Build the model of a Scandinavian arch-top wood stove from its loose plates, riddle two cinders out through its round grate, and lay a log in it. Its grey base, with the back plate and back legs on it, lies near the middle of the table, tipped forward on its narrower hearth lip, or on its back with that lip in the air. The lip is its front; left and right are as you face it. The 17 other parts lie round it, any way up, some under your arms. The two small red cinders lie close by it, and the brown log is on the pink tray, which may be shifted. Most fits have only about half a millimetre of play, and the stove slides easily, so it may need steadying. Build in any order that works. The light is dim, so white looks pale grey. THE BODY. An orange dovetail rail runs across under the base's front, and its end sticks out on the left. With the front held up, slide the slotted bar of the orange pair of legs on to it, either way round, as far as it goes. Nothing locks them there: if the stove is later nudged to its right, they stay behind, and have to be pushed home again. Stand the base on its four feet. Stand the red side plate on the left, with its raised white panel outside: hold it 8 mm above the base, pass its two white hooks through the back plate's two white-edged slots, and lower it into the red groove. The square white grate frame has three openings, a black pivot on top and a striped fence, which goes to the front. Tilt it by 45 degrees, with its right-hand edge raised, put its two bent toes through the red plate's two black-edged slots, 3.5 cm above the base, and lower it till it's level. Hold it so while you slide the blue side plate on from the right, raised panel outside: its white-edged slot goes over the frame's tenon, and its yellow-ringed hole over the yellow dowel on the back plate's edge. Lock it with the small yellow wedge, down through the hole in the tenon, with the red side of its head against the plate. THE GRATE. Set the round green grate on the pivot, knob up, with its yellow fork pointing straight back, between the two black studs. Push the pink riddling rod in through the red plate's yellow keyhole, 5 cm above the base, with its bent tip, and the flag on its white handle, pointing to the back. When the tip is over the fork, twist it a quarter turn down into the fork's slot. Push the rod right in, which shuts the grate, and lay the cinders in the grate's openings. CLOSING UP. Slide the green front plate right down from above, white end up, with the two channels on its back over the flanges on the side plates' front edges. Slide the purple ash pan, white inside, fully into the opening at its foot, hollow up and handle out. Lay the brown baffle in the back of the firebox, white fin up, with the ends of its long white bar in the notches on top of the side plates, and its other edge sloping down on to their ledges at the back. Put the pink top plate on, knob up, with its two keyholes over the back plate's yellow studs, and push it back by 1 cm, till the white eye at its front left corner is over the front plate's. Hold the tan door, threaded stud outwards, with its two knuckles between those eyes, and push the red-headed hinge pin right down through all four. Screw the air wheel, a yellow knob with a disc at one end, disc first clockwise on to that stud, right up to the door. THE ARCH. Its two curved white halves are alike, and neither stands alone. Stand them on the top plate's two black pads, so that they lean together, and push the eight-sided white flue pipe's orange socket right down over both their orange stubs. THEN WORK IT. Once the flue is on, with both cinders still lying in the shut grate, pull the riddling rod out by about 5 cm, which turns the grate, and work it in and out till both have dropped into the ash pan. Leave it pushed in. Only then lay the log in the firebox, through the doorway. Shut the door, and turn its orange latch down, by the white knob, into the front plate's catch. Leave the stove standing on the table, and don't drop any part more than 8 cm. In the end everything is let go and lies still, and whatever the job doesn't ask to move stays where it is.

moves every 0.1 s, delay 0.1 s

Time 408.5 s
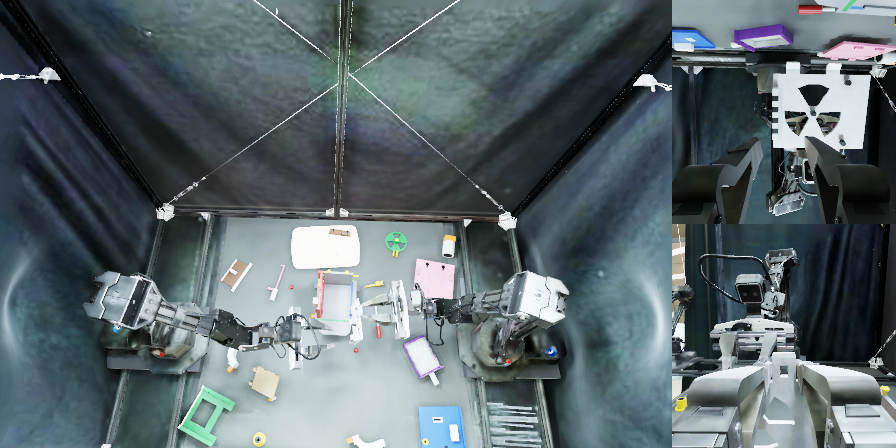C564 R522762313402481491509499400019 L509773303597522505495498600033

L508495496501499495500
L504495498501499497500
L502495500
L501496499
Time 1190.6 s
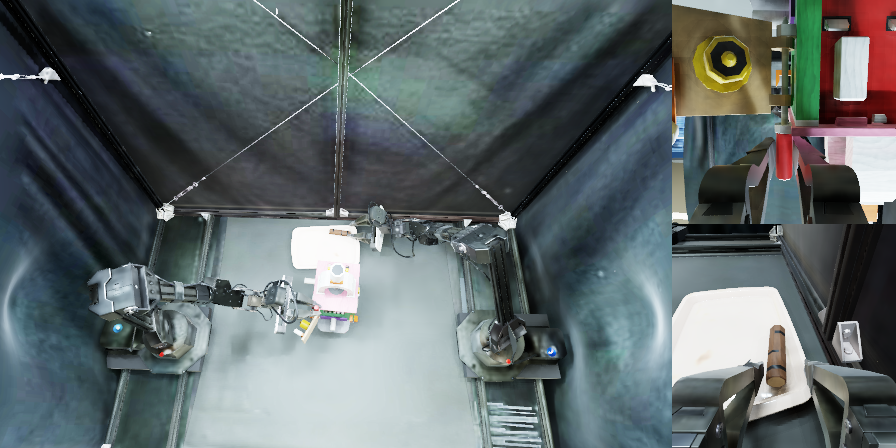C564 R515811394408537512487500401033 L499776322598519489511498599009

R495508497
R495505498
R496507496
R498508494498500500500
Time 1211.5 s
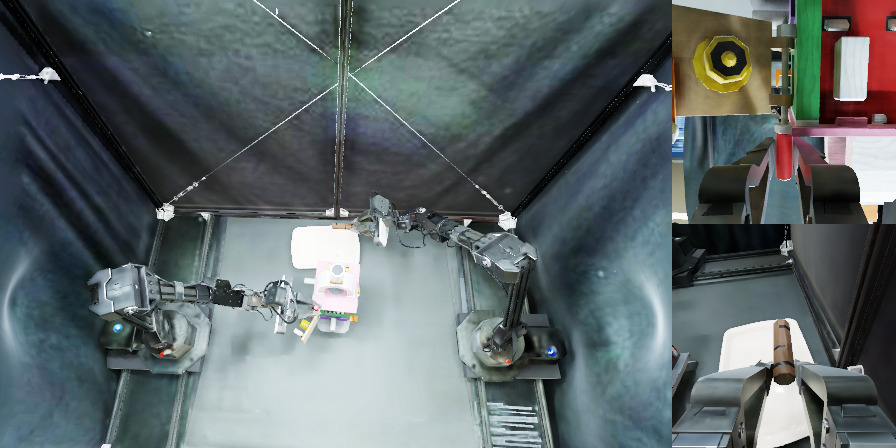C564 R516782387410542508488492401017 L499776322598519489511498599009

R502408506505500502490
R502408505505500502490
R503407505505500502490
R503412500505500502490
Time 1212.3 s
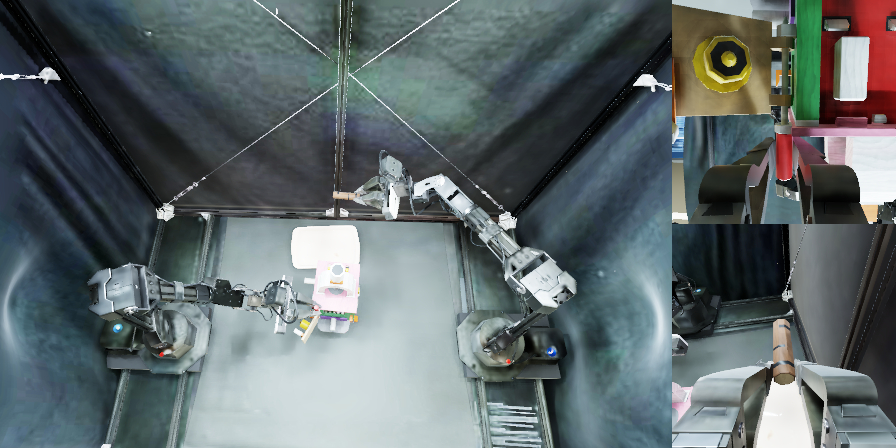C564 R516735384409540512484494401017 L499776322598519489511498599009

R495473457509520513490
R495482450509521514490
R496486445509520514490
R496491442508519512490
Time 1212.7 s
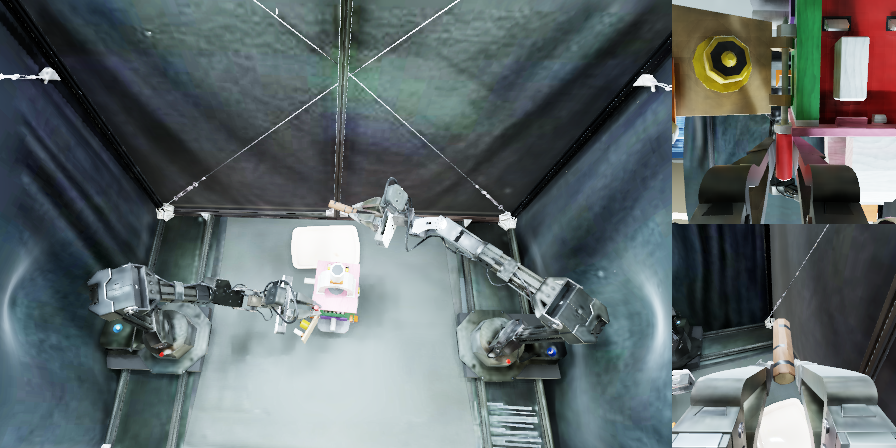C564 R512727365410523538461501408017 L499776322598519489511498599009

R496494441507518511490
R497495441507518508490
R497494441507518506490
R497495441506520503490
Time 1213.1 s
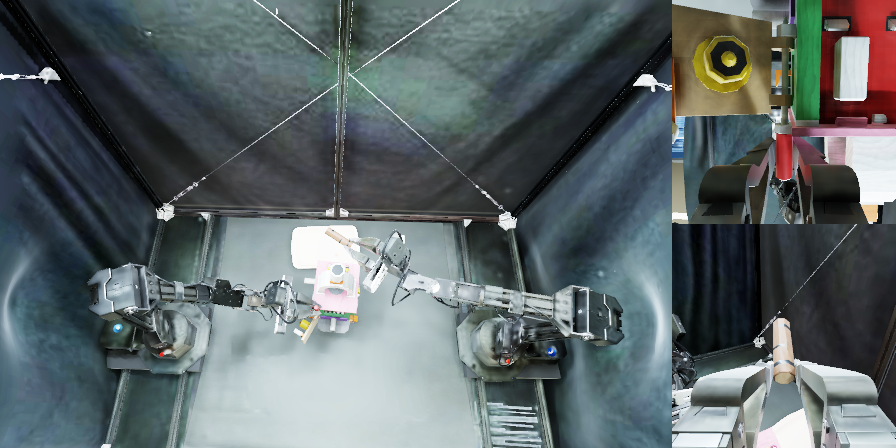C564 R510726342418510557443503418017 L499776322598519489511498599009

R496499442506522501490
R494496444506525501490
R494494447506526501490
R495494453504527502490
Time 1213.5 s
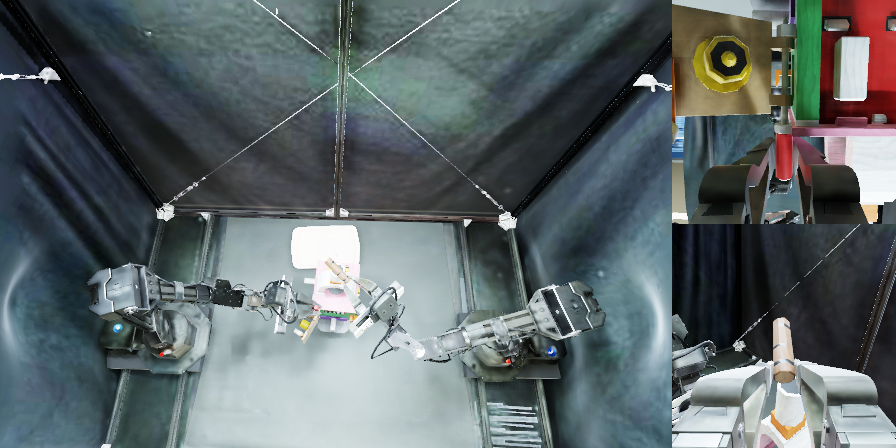C564 R508728321437506577423509437017 L499776322598519489511498599009

R496494458502528503490
R497497465499528505490
R499500471497527507490
R499508477495524508490
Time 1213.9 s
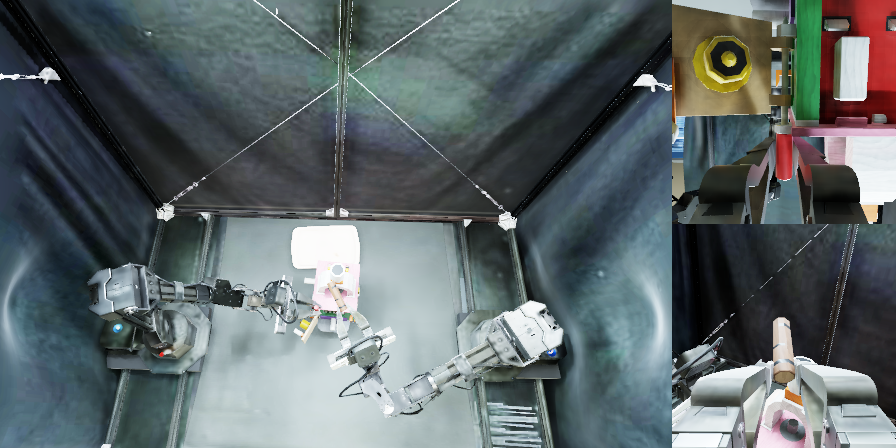C564 R507729308465505594407507465017 L499776322598519489511498599009

R499514481493521509490
R498529485495513507490
R498542488498506504490
R497557493
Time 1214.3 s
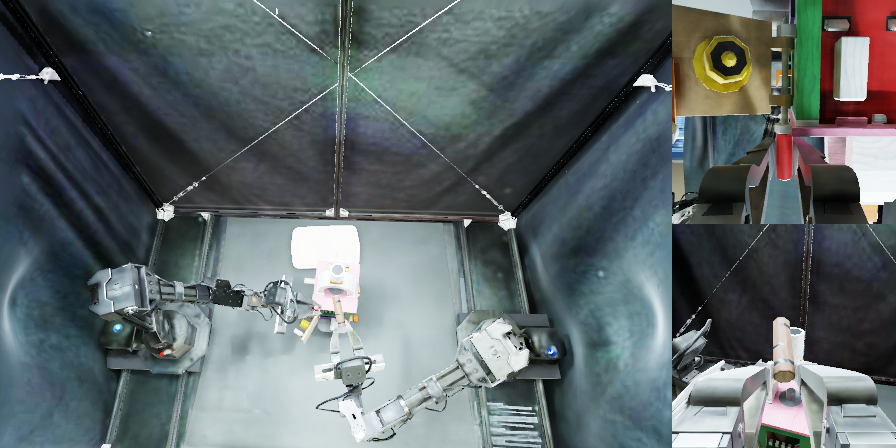C564 R506737304482509598402500482017 L499776322598519489511498599009

R498567498
R498572501
R498572502
R498563502
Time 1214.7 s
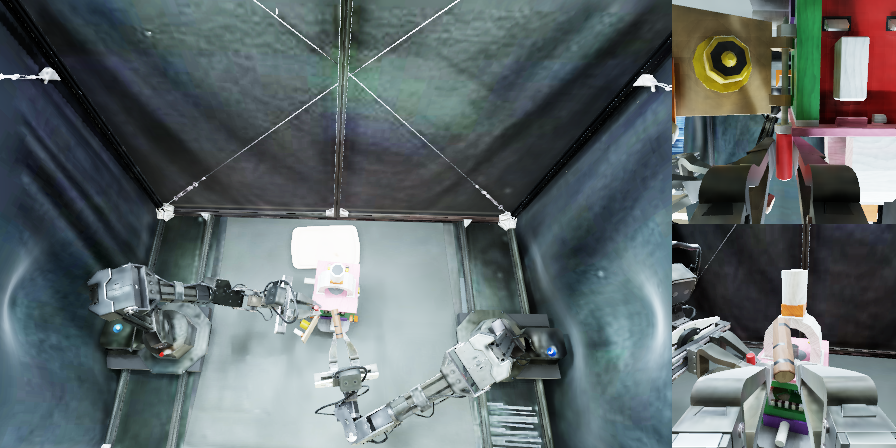C564 R506765302482509598402498483017 L499776322598519489511498599009

R498553503
R498540503
R499533503
R499523504
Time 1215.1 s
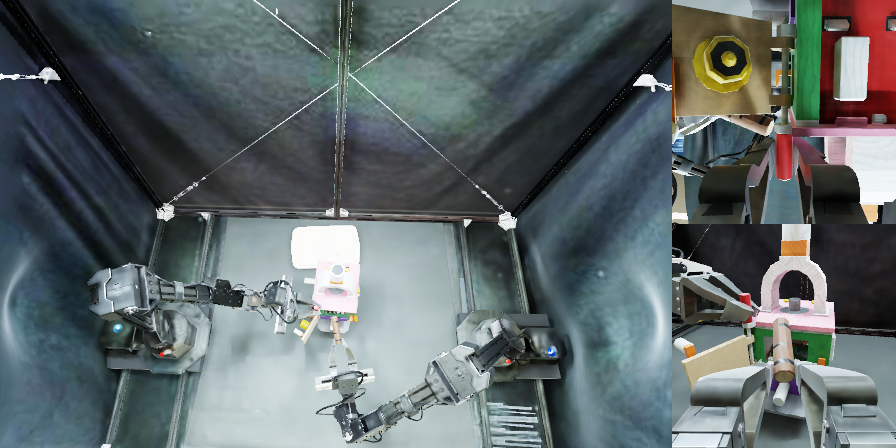C564 R506782302482509598402499482017 L499776322598519489511498599009

R499517504
R498508504
R499501504
R499497504
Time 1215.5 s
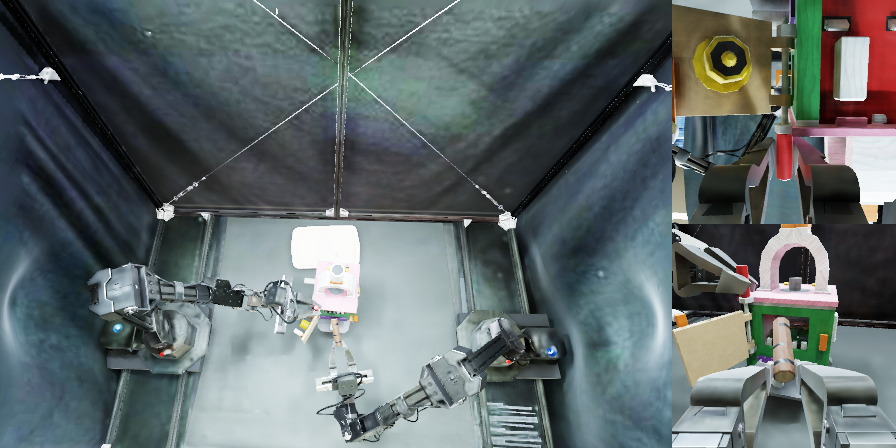C564 R506787302482509598402499482017 L499776322598519489511498599009

R499496504
R499496504
R498497503
R498497503
R499497503
R499496503
R499496503
R499497503
R498496503
R499496503
R497500506500503502490
R495504510500506504490
R495502516500506503490
R496498521500504502490
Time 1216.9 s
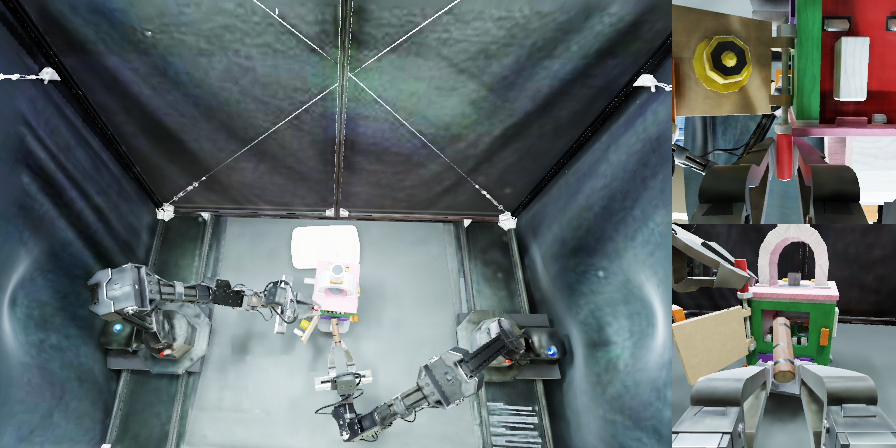C564 R506790304485509599401498485017 L499776322598519489511498599009

R496495522
R496495522
R496493523
R495492523
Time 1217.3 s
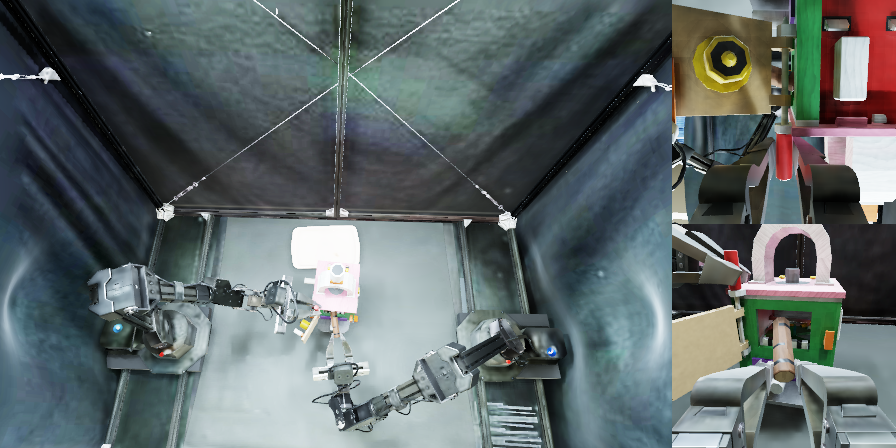C564 R505791310487509599401499487017 L499776322598519489511498599009

R496488522500501503490
R495485520500501503490
R496484519500500503490
R496485518
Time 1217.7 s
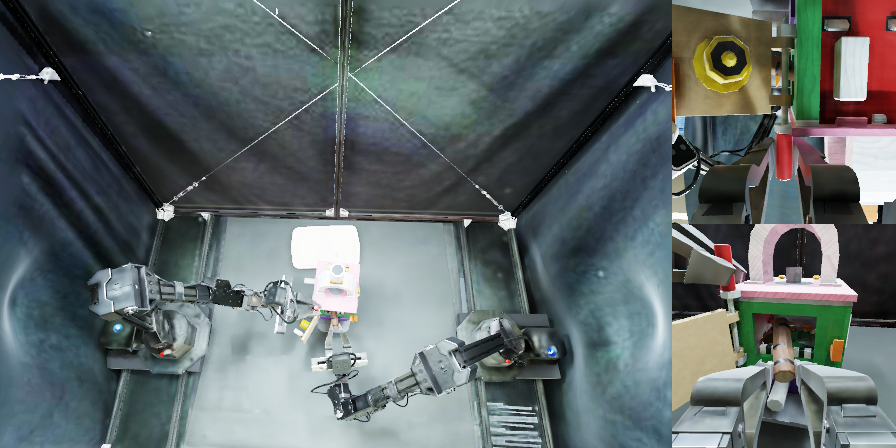C564 R504791316487509599401499487017 L499776322598519489511498599009

R497486515
R497485513
R497486512
R497486512
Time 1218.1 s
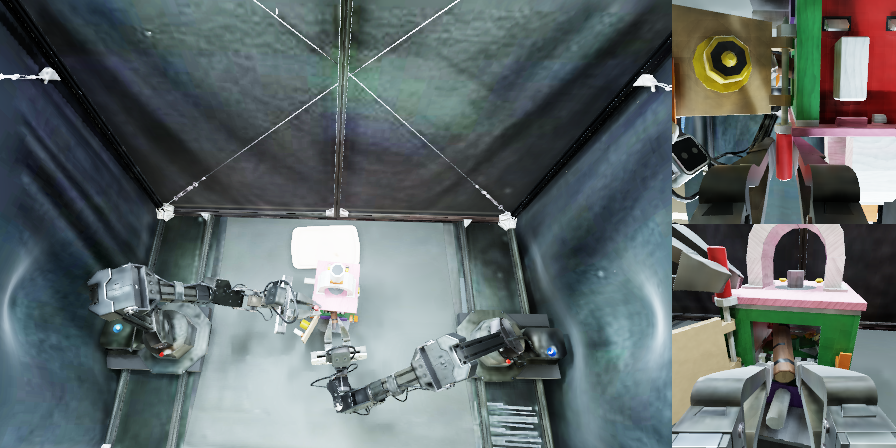C564 R503790319486509599401499486017 L499776322598519489511498599009

R497486512
R498487509
R498487506
R499489504
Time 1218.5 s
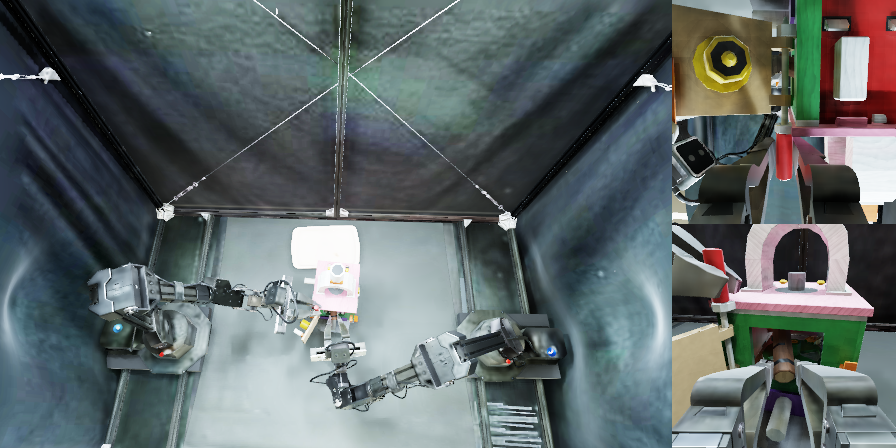C564 R503790321487509599401499487017 L499776322598519489511498599009

R499491502
R499491502
R499491503
R499491502
R499490503
R499490503
R499490503
R499490503
R499491502
R498492502
R498493502
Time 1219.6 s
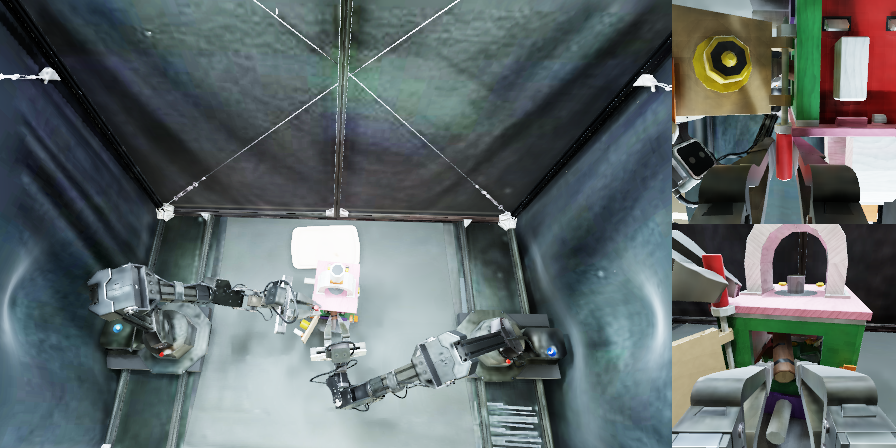C564 R503789321487509599401499487017 L499776322598519489511498599009

R498494502
R498494502
R499494502
R499495502
R499496501
R499497501
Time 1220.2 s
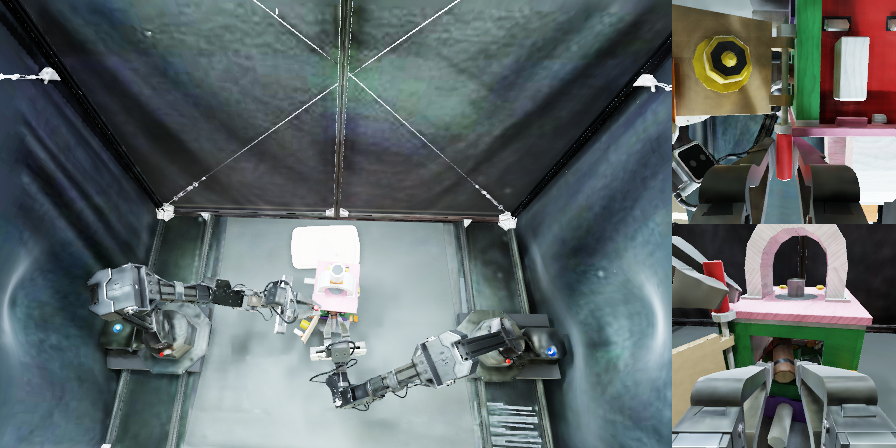C564 R503788321487509599401498487017 L499776322598519489511498599009

R500498501
R499498501
R499498500
R499498501
R499498500
R499498501
R499498501
R499498501
R499498501
R499496506
R498494510
R498496512
R499499512
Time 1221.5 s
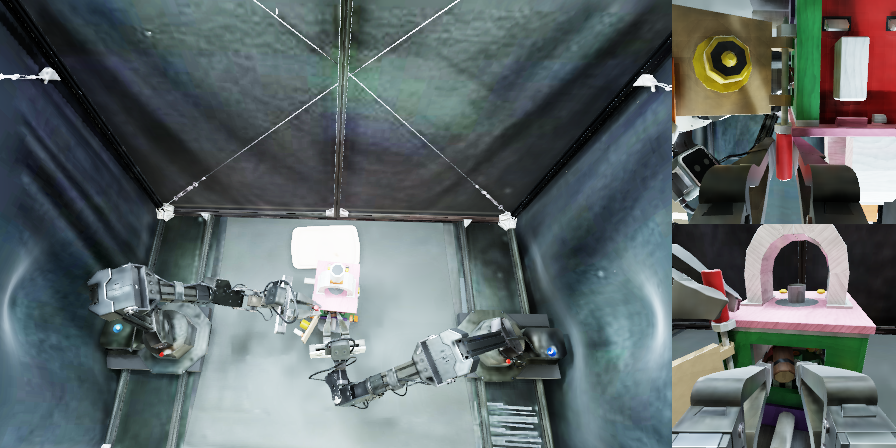C564 R502787324487508599401496487017 L499776322598519489511498599009

R500501511
R500501510
R500501507
R501501506
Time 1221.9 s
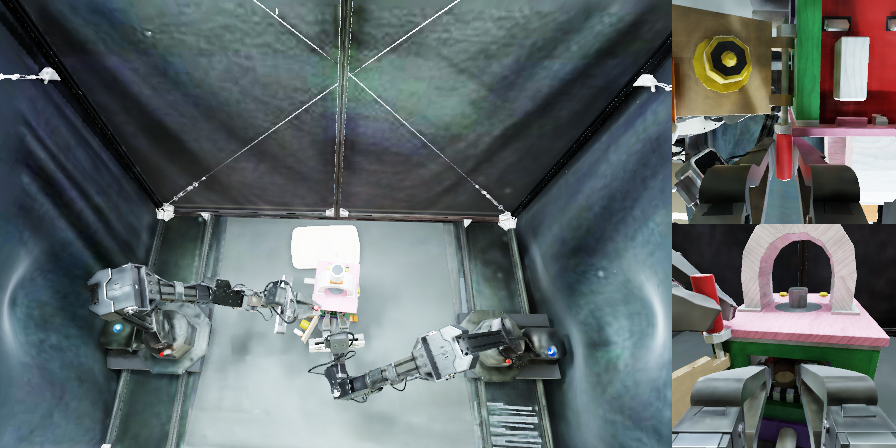C564 R502787327487509599401496487017 L499776322598519489511498599009

R500501506
R501502507
R501502508
R501501506
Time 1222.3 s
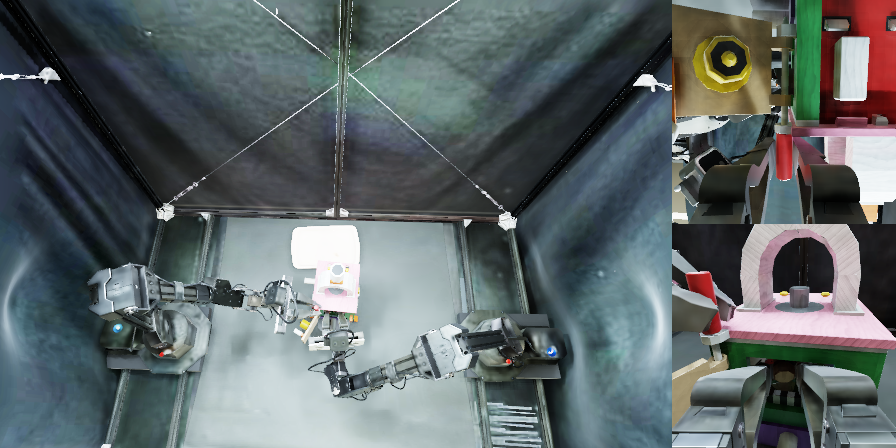C564 R502787328487509599401497487017 L499776322598519489511498599009

R501500505
R501502502
R501503500
R501503500
R501504500
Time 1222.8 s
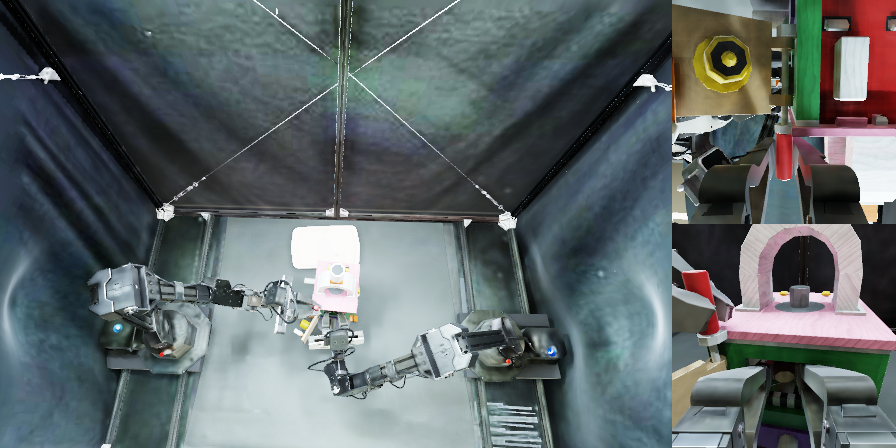C564 R502787328487509599401496487017 L499776322598519489511498599009

R501503501
R501503500
R501503500
R501503501
R501503500
R501503500
R501503501
R501503501
R501502501
R501503501
R501503501
R501503500
R501503500
R501503501
R501503500
R501502501
R501504503
R501505505
R501505505
R501505504
R500504501
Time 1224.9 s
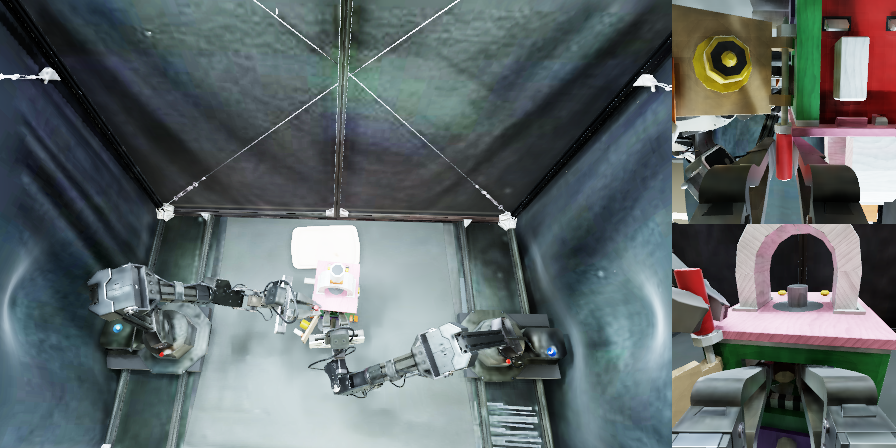C564 R502788329487509599401496487017 L499776322598519489511498599009

R500504498
R500504498
R499503498
R499503498
R499503498
R499502498
R499502498
R499503499
R499502498
hold
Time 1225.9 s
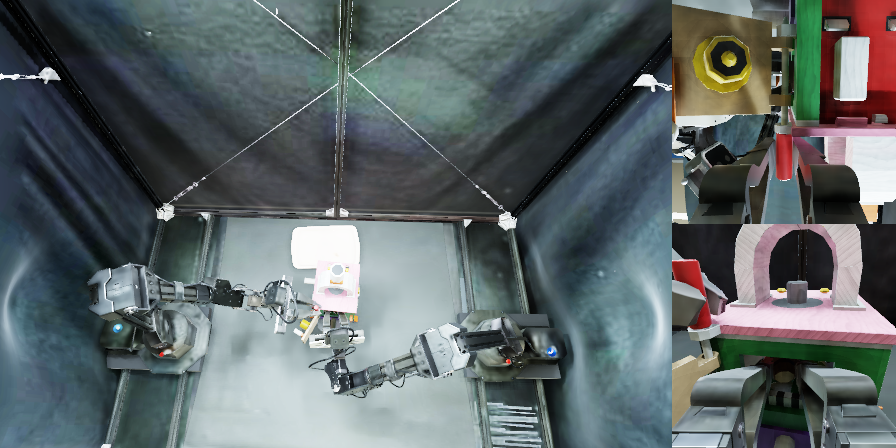C564 R502789329487508599401497487017 L499776322598519489511498599009

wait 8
R500500500501499500514
R500500500501499500509
R500500500500500499506
hold
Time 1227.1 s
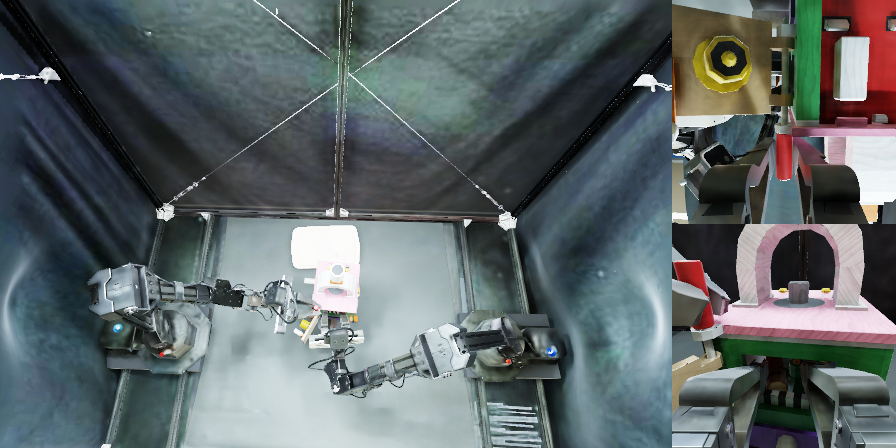C564 R502788329487508599401497487025 L499776322598519489511498599009

hold
hold
hold
hold
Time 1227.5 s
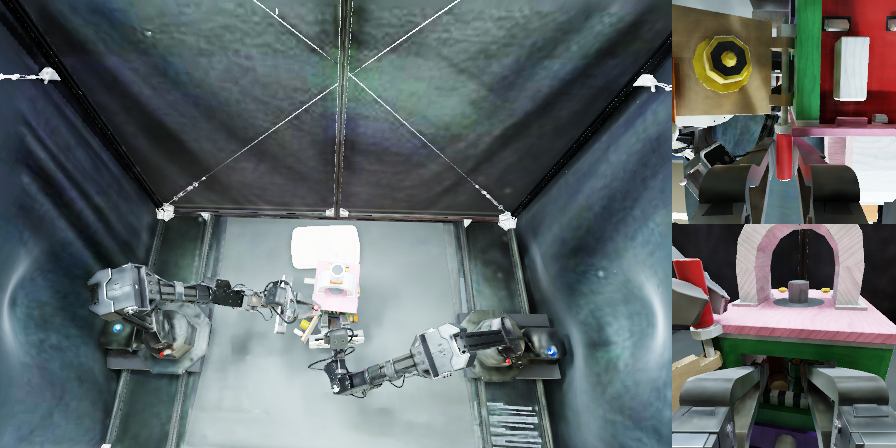C564 R502789329487508599401497487025 L499776322598519489511498599009

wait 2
R500498494
R499496488500500501500
R500495482
R501496479
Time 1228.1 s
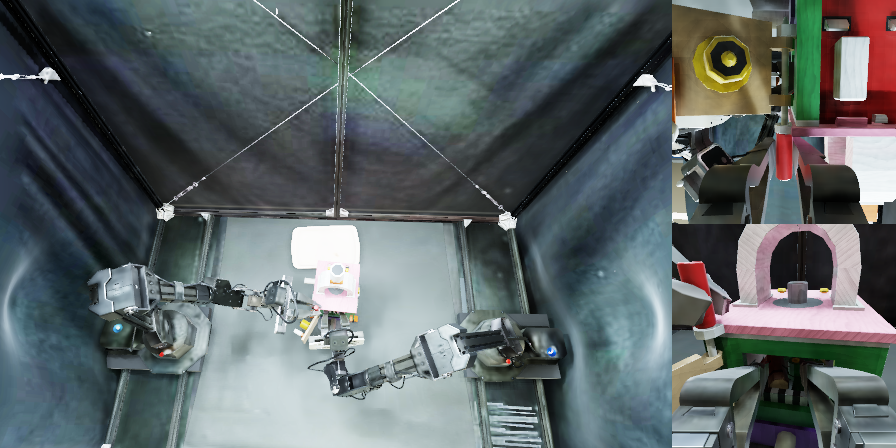C564 R502788327488509599401497488025 L499776322598519489511498599009

R502497476 L500500499500500500522
R503498477 L500500500500500500522
R502498480 L500500500500500500516
R502499484 L500499499
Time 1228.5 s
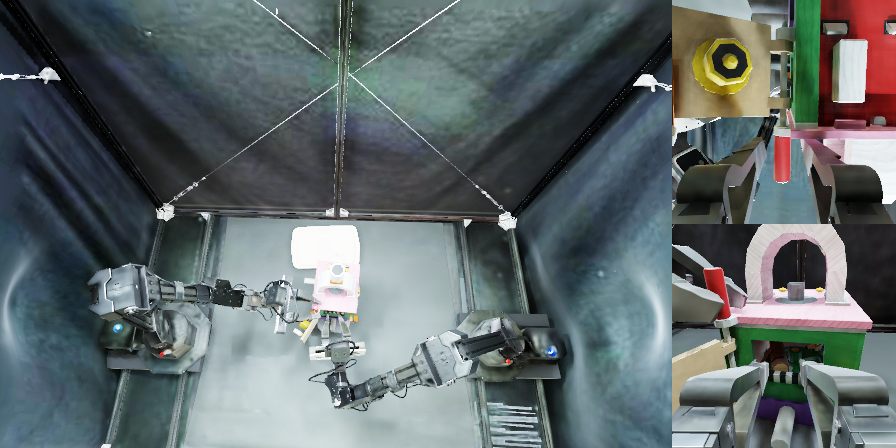C564 R503787319487509599401496488025 L499777322598520490511498599029

R501499486 L501498499
R502499488 L500498499
R501498489 L500498499
R501499489 L500498499
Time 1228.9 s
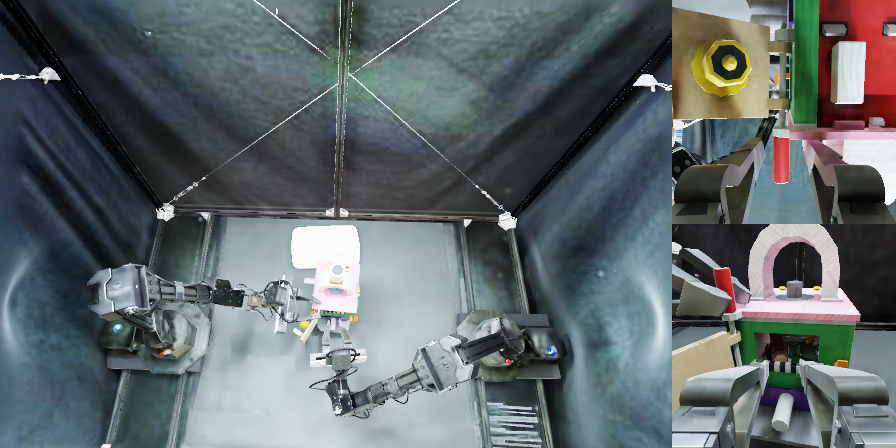C564 R503787316488509599401496488025 L499777322598520490511498599029

R501498490 L501497499
R500498493 L501497498
R500499495 L501498498
R501500498 L500498499
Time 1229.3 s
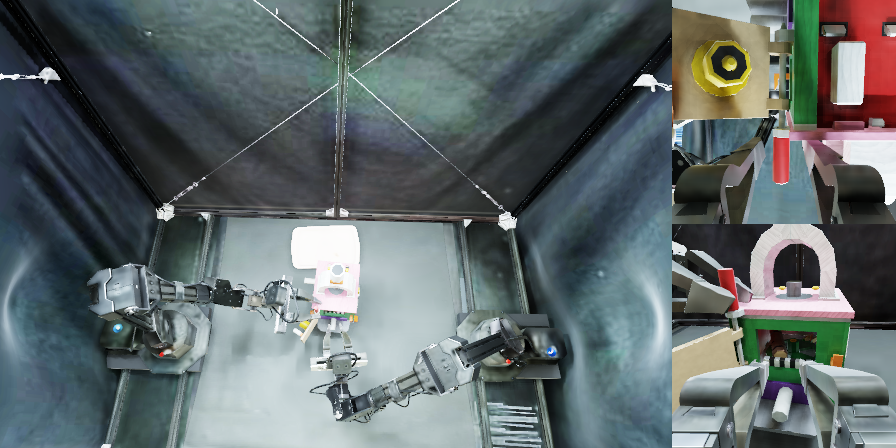C564 R504787314487509599401497488025 L499777322597520490511498599029

R502501499 L501497498
R502501498 L500498499
R501501498 L501497498
R501501498 L501497498
R501501498 L501497498
R501500498 L501497498
R501500498 L501497498
L501497498
L501497498
L501497498
L501497498
